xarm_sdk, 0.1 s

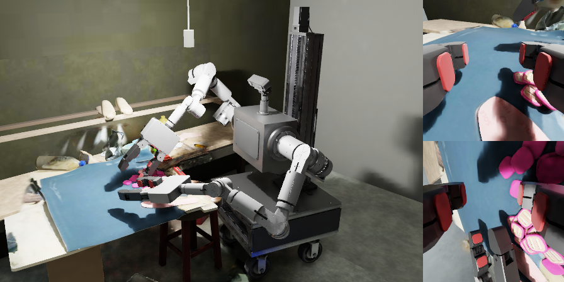R 723 -137 78, 68 7 -73, -73 -8 -68, 106. L 754 -5 67, 60 -77 -23, -79 -61 0, 106. Base. Camera 1000 1547 855, -36 -87 -34, -92 38 0
right.set_servo_cartesian([722.6, -136.9, 78.4, -136.9, 0.1, -84.0])
right.set_gripper_position(850)
left.set_servo_cartesian([754.5, -5.2, 67.5, 179.5, -76.5, -51.6])
left.set_gripper_position(850)
base.move(0.0, 0.0, 0.0)

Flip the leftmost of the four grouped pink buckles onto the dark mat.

right.set_servo_cartesian([723.4, -135.4, 76.0, -136.9, 0.1, -83.9])
left.set_servo_cartesian([754.5, -5.2, 67.5, 179.5, -76.6, -51.6])
base.move(-0.1, -0.1, 0.0)
